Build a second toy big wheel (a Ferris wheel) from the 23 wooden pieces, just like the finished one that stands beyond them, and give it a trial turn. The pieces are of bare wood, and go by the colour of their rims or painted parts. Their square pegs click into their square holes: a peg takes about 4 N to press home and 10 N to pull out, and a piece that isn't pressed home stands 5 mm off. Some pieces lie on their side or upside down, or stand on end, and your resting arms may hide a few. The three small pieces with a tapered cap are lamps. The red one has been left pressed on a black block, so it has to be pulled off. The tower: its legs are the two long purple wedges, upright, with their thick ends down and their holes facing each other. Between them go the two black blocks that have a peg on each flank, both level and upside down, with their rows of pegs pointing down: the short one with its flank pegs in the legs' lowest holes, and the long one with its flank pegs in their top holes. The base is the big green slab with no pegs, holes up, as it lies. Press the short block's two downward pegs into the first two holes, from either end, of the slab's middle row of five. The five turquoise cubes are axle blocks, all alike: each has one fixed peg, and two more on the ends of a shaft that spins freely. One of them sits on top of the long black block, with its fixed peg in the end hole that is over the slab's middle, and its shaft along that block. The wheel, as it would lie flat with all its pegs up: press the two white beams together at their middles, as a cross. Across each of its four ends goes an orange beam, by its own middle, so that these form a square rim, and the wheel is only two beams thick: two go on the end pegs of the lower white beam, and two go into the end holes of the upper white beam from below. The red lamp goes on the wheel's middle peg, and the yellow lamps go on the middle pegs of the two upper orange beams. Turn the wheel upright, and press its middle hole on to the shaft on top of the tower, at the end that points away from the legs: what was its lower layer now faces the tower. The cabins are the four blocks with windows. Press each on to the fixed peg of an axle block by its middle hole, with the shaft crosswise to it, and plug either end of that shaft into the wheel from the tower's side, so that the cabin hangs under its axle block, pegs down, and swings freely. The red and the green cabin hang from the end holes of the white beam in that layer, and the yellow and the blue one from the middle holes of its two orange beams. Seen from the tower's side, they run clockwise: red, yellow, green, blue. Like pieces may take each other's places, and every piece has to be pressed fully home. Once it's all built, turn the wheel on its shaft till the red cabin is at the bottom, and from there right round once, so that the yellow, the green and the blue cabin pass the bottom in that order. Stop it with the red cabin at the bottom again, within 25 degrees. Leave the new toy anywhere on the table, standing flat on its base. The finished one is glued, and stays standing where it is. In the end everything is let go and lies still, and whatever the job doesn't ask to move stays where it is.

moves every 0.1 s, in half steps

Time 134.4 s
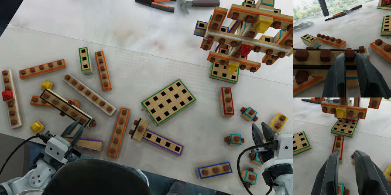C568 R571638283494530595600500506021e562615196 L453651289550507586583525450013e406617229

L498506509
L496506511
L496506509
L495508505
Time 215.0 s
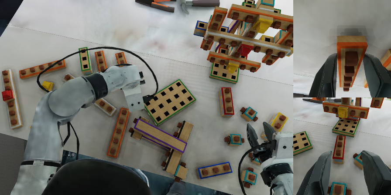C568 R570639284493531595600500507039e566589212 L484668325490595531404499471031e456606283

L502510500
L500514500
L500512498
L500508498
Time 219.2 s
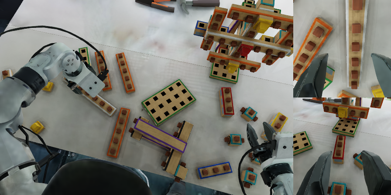C568 R570639284493531595600500507039e566589212 L453657318511599501436507423055e430600277

L489496494494490491500
L489496496494490493500
L493496497497494495500
hold
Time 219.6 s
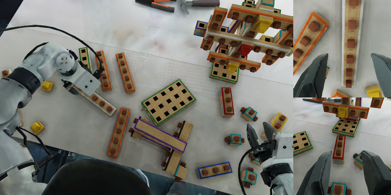C568 R570639284493531595600500507039e566589212 L451657318513599499440507420055e428600276

hold
L503498497
L503498497
hold
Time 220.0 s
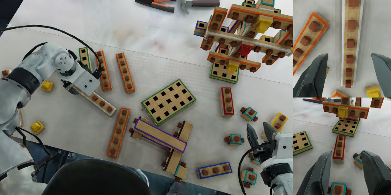C568 R570639284493531595600500507039e566589212 L451657318514599499440507420055e428600276

hold
hold
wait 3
L498522500500500510500
L496538501500500520500
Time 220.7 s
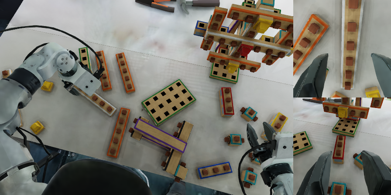C568 R570639284493531595600500507039e566589212 L451658317512599498441506420055e429600276

L494536501502500520500
L494534501502500516500
L494532501501500512500
L494530501500502510500
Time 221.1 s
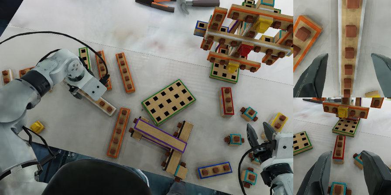C568 R570639284493531595600500507039e566589212 L451664317504600498440500420055e431602278

L493520504502500508500
L495518503503500505500
L497518503
L498520502
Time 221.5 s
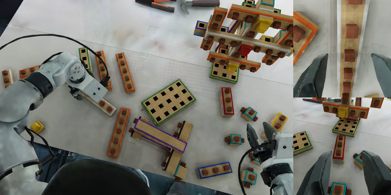C568 R570639284493531595600500507039e566589212 L451667317502600499441500419055e431604278

L500518502
L498518502
L497512503
L497506503
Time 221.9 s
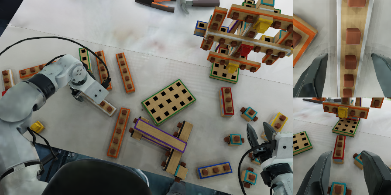C568 R570639284493531595600500507039e566589212 L451670317502600499441500419055e432605278

L497502503501502504460
L498502500501502504460
L498502500500502502460
L498502500500502502470
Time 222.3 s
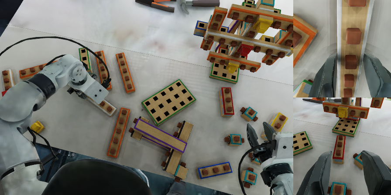C568 R570639284493531595600500507039e566589212 L451670317502600499441500419031e432605279

L498502500500502502470
L498502500500502502470
hold
hold
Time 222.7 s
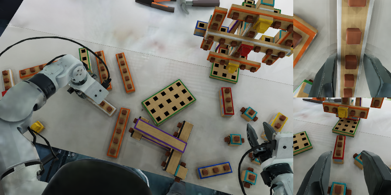C568 R570639284493531595600500507039e566589212 L451670317501600499440500420031e432605278

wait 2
L496474499500498500490
L493446497500496500490
L482434484500482498490
L472438474499468496490
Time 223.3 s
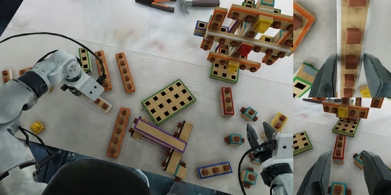C568 R570639284493531595600500507039e566589212 L447662316499600500445499416031e428601276

L466460465499460496490
L467478464499460494490
L463492463499458494490
L461496464499458496490
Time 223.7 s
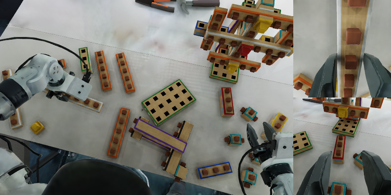C568 R570639284493531595600500507039e566589212 L438658310500600499469499405031e421597270

L464508465499460496490
L466516469499464496490
L474516477499472496490
L487518487502482498490
